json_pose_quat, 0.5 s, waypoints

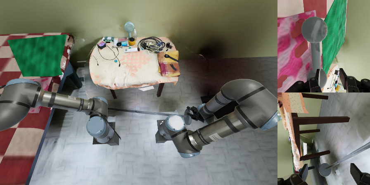R 180 -469 405, 64 64 -41, -35 -24 -91, 87. L 321 975 675, 85 -26 -45, 46 -2 89, 45. Camera -199 -15 1469, 48 -2 -88, -5 -100 -1
{"right": {"position": [0.180, -0.469, 0.405], "rotation": [0.508, -0.763, 0.352, -0.187], "gripper": 0.087}, "left": {"position": [0.321, 0.975, 0.675], "rotation": [0.438, 0.653, 0.548, 0.287], "gripper": 0.045}}

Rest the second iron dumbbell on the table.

{"right": {"position": [0.066, -0.564, 0.275], "rotation": [0.483, -0.694, 0.470, -0.254], "gripper": 0.088}, "left": {"rotation": [0.439, 0.649, 0.548, 0.293], "gripper": 0.044}}
